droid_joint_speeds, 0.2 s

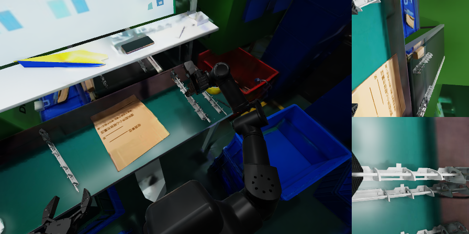R joints -68 -47 33 -66 -121 83 -68, 597 -376 125, 42 -3 -91, -5 -100 1, 5. L joints 32 11 53 -156 36 51 -33, 371 342 161, 93 -25 -27, -26 -97 1, 108. Camera 96 -1 864, 46 -26 -85, -49 -87 0

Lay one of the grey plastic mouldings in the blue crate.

[-0.11, -0.73, 0.57, -0.31, -1.32, -0.14, -0.76, 1.00, 0.00, 0.00, 0.00, 0.00, 0.00, 0.00, 0.00, 0.00]
